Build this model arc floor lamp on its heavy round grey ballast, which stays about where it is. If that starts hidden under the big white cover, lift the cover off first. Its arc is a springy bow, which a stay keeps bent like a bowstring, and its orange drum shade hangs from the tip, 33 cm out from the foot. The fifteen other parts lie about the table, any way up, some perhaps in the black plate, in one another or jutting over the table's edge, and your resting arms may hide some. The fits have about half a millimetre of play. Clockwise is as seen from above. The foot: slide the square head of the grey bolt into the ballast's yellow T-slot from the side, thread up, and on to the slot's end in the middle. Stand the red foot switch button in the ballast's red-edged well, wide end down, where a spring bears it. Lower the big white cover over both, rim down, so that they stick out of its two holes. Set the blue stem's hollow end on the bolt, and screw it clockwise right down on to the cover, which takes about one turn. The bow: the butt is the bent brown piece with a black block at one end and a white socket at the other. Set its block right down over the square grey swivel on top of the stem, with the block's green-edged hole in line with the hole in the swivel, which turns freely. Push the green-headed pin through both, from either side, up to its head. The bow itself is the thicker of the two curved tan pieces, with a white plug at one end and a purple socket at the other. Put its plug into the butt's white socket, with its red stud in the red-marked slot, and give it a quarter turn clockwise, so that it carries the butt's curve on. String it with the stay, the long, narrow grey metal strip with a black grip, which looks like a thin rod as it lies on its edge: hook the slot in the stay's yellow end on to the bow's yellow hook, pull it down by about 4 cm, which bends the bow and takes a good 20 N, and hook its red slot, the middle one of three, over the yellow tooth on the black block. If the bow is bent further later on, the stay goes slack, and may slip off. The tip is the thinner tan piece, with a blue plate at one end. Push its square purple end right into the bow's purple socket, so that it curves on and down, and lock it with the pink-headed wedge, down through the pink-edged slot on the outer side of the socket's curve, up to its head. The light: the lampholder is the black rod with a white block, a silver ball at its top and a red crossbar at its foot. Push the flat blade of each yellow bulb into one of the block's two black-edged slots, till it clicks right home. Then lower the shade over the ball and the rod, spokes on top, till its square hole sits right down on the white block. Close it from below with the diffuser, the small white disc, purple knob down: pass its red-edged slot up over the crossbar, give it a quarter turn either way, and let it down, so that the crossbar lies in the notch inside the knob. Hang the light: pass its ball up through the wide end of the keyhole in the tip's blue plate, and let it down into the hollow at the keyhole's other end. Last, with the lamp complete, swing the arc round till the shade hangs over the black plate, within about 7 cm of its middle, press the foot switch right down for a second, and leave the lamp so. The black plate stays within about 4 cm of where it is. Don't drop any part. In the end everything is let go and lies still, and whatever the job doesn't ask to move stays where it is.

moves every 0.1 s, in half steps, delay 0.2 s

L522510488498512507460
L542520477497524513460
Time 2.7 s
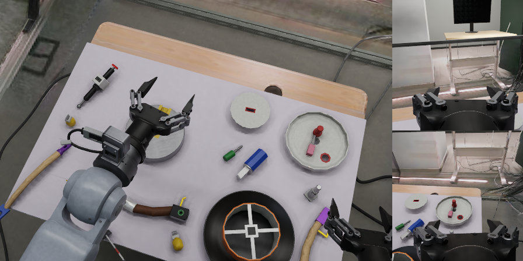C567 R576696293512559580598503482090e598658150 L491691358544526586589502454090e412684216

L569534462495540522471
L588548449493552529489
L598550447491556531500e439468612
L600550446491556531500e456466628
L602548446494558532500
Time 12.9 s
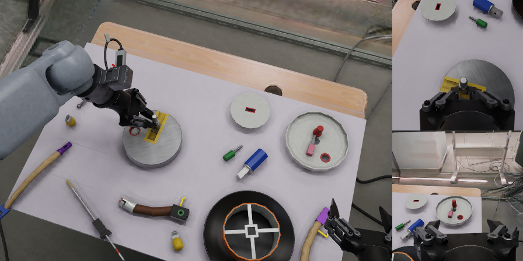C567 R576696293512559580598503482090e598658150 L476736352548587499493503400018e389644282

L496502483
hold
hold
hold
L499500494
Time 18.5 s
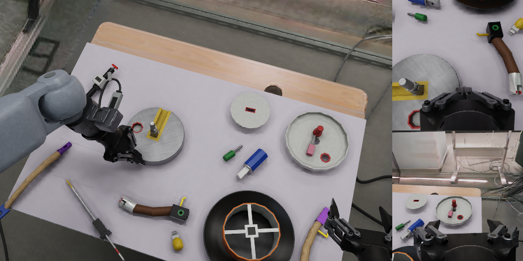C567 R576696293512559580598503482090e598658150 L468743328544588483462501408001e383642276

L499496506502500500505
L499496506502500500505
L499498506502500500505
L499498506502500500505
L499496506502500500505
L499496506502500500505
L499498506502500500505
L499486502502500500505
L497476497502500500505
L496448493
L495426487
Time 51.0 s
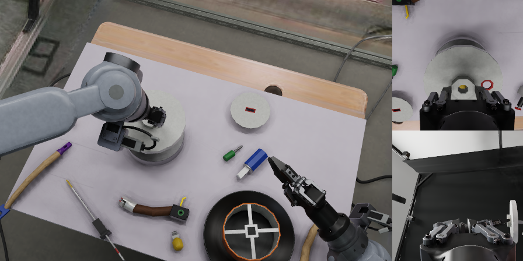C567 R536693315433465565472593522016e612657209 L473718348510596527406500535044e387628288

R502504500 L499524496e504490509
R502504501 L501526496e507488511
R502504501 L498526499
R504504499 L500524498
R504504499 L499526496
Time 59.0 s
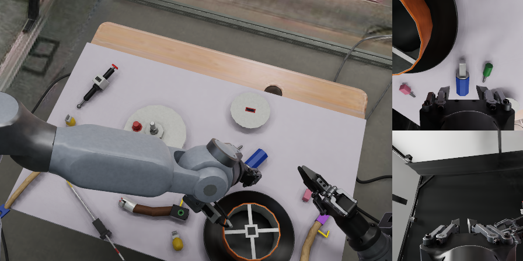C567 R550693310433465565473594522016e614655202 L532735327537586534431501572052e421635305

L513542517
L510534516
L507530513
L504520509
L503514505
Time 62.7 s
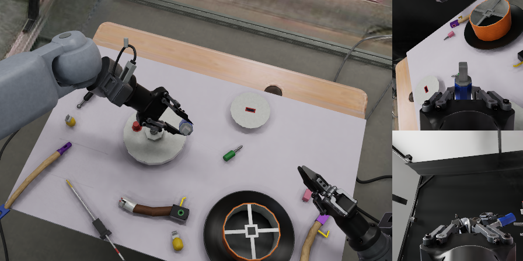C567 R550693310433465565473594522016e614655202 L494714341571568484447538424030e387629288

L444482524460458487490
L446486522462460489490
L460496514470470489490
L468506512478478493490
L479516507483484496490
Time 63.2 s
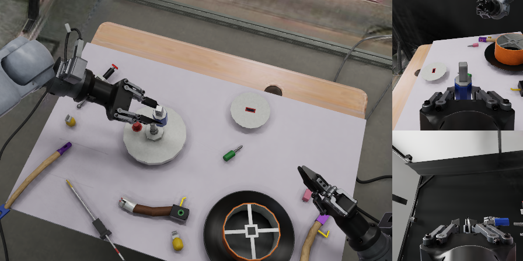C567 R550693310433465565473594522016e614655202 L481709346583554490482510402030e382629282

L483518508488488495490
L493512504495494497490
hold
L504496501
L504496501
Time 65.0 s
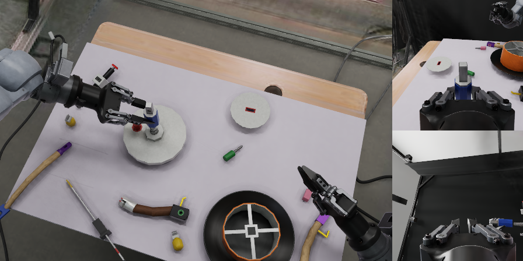C567 R550693310433465565473594522016e614655202 L477714348586551493490502400030e382631281

L500520498
L498524499
L498526499
L498528499
L498528499
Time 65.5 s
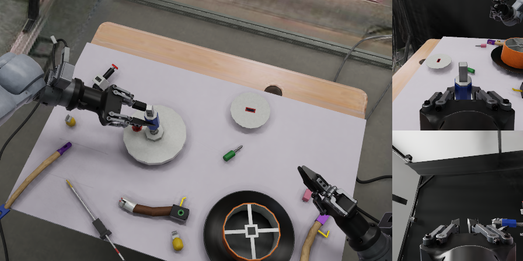C567 R550693310433465565473594522016e614655202 L477718348586551493490502400030e383633282

L498522499
L499522494
L501524494497502503490
L501526496497506505490
L501526494497508505490
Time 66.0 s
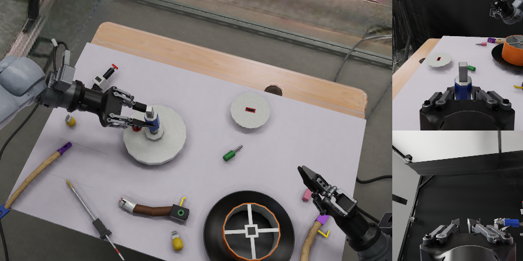C567 R550693310433465565473594522016e614655202 L477719348586550492489503401030e385634283

L501524494499506502490
L498524492499506502490
L498522492499506502490
L497518495499506502490
L496506501499506502490
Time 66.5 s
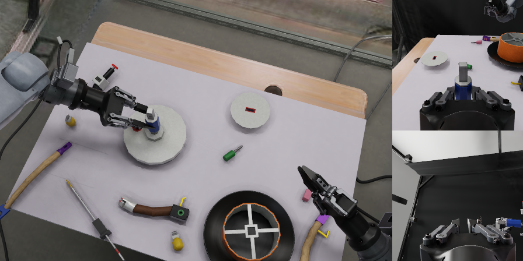C567 R550693310433465565473594522016e614655202 L477723347585551486483502401030e388637285

L500508502500512502490
L500512500500516500490
L500510500500510500490
L498510500
L500506498
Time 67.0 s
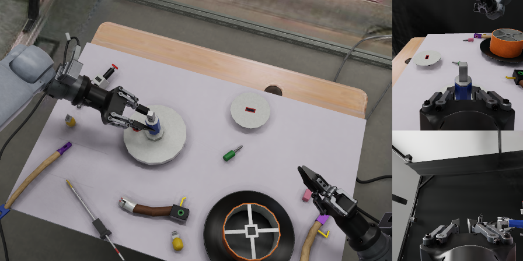C567 R550693310433465565473594522016e614655202 L477724347583551478474502404030e393639289

L498504499
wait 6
L500502500498500500525
L500502500498500500525
L500500500500500500522
L500498502500498500507
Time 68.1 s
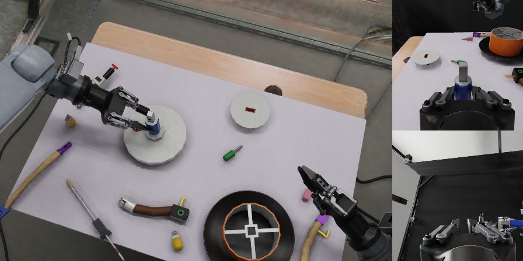C567 R550693310433465565473594522016e614655202 L477725347583551478473501404050e394639289

L485488506
L467480510
L448476496499490504500
L441474479499480506500
L432482441496470509500
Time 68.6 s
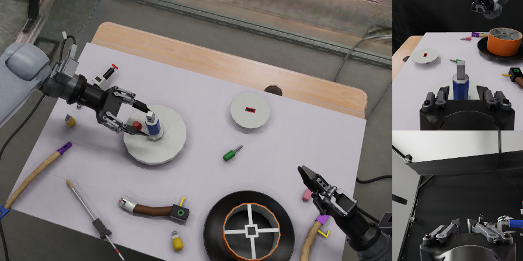C567 R550693310433465565473594522016e614655202 L472722347583552480476500403054e389635285

L436488417496462509500
L442490405496462509500
L451488409496464507500
L471488433497472503500
L484492452499482502500
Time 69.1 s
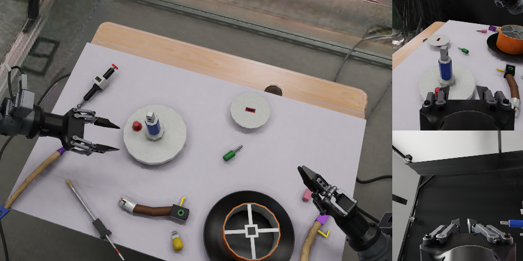C567 R550693310433465565473594522016e614655202 L454719333580559509512499401054e368617266

L491494471500486502500
L488494476500486500500
L486494475500480500500
L483492473500476500500
L482484461497462497500
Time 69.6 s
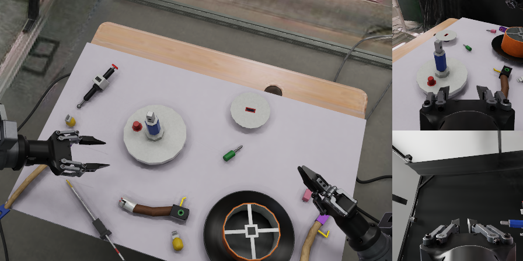C567 R550693310433465565473594522016e614655202 L450717327577560523529500404054e363604256

L481476455496446493500
L495470448489440488500
L513462452484438483500
L535450458477446491500
L548446459470454497500
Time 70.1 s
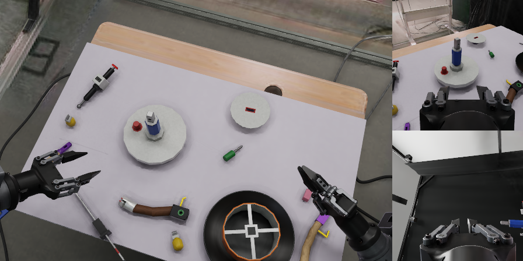C567 R550693310433465565473594522016e614655202 L445711320561557555571492430054e361592249

L563448480474470511500e501480489
L565462494475486525500e498516509
L562474516478494526500
L555486532481498523500
L547496548482496521500
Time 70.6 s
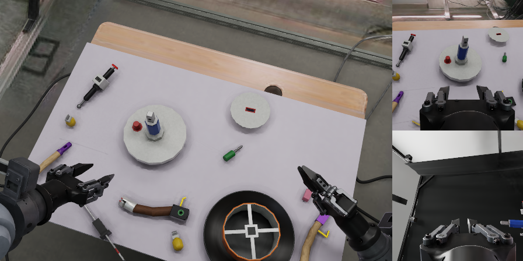C567 R550693310433465565473594522016e614655202 L454705315534579550589490455054e362593250

L541502558482494521500
L540508569478492520500
L540514577476490518500
L543520592471488517500
L545526598467486518500
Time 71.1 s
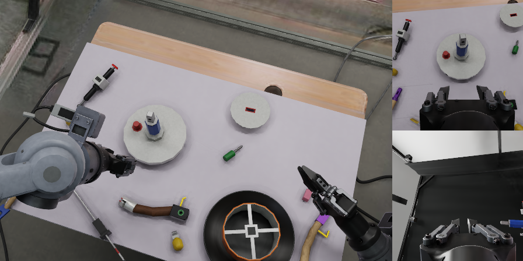C567 R550693310433465565473594522016e614655202 L464709326514594531592499462054e372616271

L541526601469486516500
L526526597471486515500e622370637
L505516579479488514500
L492508568486490512500e600368570
L484502543496496509500
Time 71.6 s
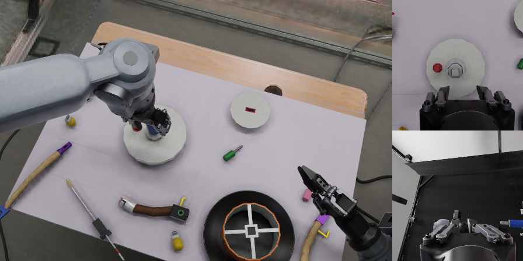C567 R550693310433465565473594522016e614655202 L476718343502600502596498471054e396614298

L481498521502500508500
L492500502e493506498
Le493508498
Le493508498
Le493508498
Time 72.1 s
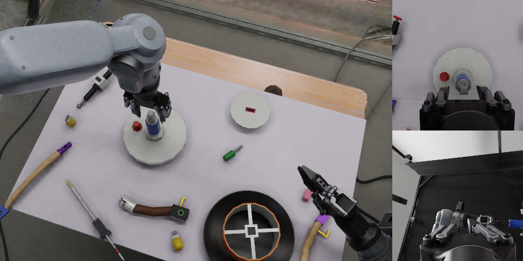C567 R550693310433465565473594522016e614655202 L474718349498600501596502473054e407601306

Le493508498
L500510500500502500494
L500522502500502500494
L498528500
L498528500
L498520500
L498514500
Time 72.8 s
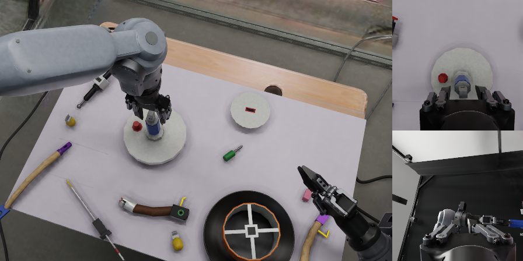C567 R550693310433465565473594522016e614655202 L475722349498600500596502472048e408602307

L499512502
L499512502e509490504
L498508500500500500460e509486504
L497502503502500500460
L499500504502500500463
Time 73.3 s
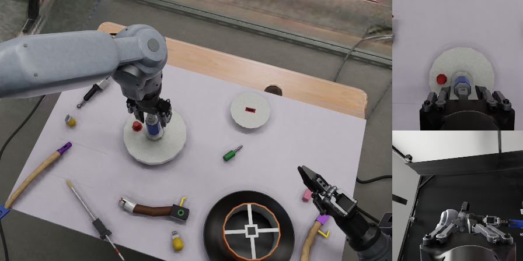C567 R550693310433465565473594522016e614655202 L475725349498600500596502471037e410603307

L500500502500500500471
L500500502500500500471
L500500502500500500471
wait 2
L500502502500516500490
L500502502500532500490
L499502502502548501490
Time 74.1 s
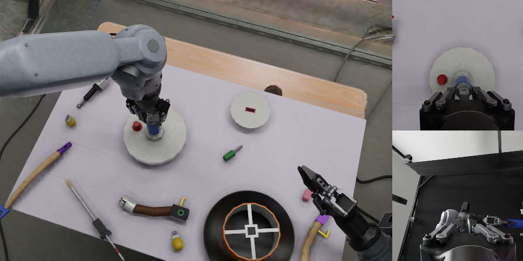C567 R550693310433465565473594522016e614655202 L474725349499600500594501467030e414598308

L496502501502558501490
L496502499500560502490e575440504
L496502499500560502490
L498502500500560502490
L500504498500558500490
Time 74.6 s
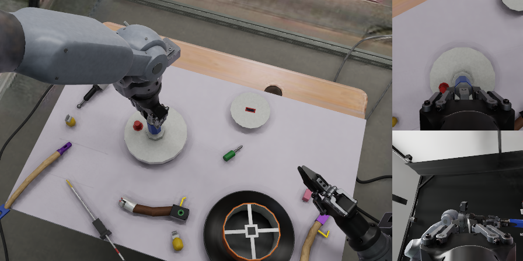C567 R550693310433465565473594522016e614655202 L475725349499600501565502424030e430580310

L500504498500550500490e545476499
L500506498500542500490e557472498
L498506499500550502490
L500506498500558500490
L500504498500560500490
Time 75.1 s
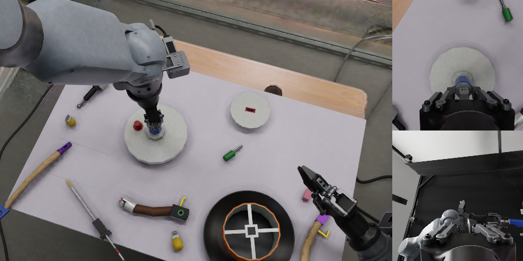C567 R550693310433465565473594522016e614655202 L475725348499600501523502403030e438576309

L500504498500560500490
L499504496500560500490
L499504496498560500490
L499506496498552500490
L499506496500542500490e492506502
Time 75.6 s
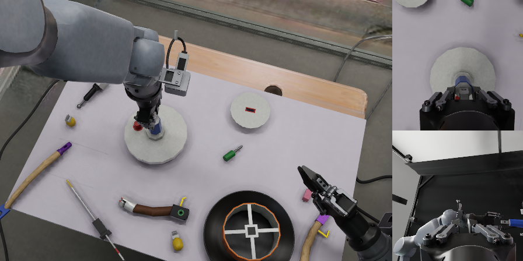C567 R550693310433465565473594522016e614655202 L475725348500600502467501405030e444573309

L499506496500548500490e486506503
L501506494498556499490
L501504494498558500490
L499504494498560500490
L499504494498560500490e492504502
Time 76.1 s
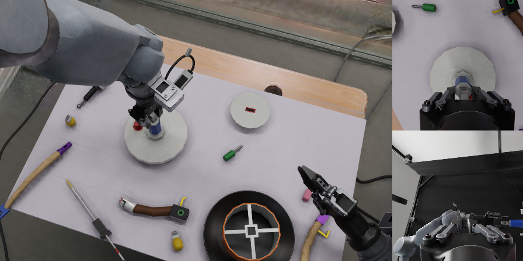C567 R550693310433465565473594522016e614655202 L474726348500600501427501432030e445573309

L499504494498560500490e484506502
L501504494498548499490
L499506494498540500490
L499506494500548500490
L499506494500558500490e488506503
